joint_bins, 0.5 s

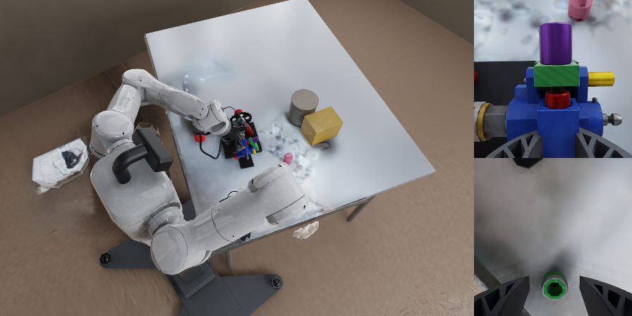R joints 38 -74 -78 -131 47 16 13, 251 -179 33, 0 0 -100, 81 59 0, 39. L joints -153 39 162 -124 -133 42 73, 409 91 139, 42 -17 -89, -39 -92 -1, 25. Camera -6 -449 1199, 30 41 -86, 81 -59 0

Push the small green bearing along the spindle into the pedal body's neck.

122 127 128 131 127 129 125 113 128 128 128 128 128 128 128 0
